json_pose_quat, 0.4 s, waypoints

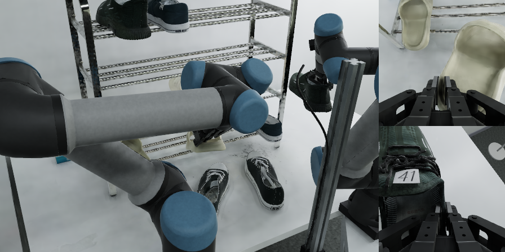R 340 -377 274, 30 -47 -83, -53 -81 26, 5. L 254 145 239, 52 20 -83, 12 -98 -17, 8. Camera -544 555 787, 79 -37 -49, -42 -91 0
{"right": {"position": [0.340, -0.377, 0.274], "rotation": [0.195, 0.926, -0.243, 0.213], "gripper": 0.005}, "left": {"position": [0.254, 0.145, 0.239], "rotation": [0.097, -0.956, -0.035, -0.275], "gripper": 0.008}}

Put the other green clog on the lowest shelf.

{"right": {"gripper": 0.000}, "left": {"position": [0.327, 0.136, 0.179], "rotation": [0.123, -0.903, -0.152, -0.381], "gripper": 0.000}}
